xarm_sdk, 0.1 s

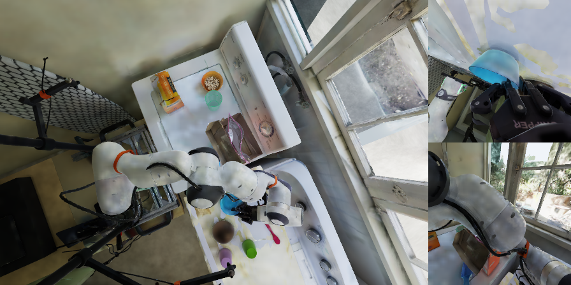R 349 -381 43, -76 24 -60, -2 -94 -34, 26. Camera 358 -79 1171, 3 7 -100, 92 -40 0
arm.set_servo_cartesian([348.7, -380.9, 43.3, -150.4, 46.0, 20.9])
arm.set_gripper_position(248)

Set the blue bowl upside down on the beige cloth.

arm.set_servo_cartesian([348.1, -389.7, 53.4, -152.5, 49.5, 19.4])
arm.set_gripper_position(252)
